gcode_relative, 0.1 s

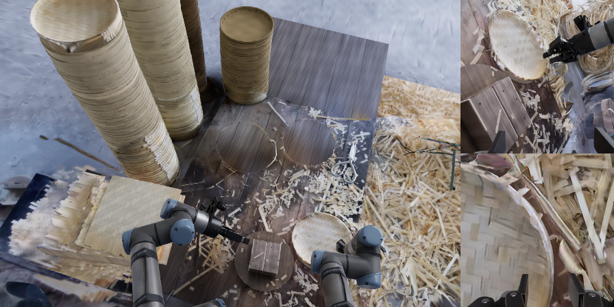R 486 -287 59, 0 0 -100, -57 -82 0, 44. L 378 113 222, 13 -85 -50, -33 -52 79, 88. Camera -38 14 1502, 50 18 -85, 35 -94 0

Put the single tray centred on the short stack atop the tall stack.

T1 G91 G1 X-0.1 Y-0.4 Z-1.0 A0.0 B0.0 C0.0 S43.9
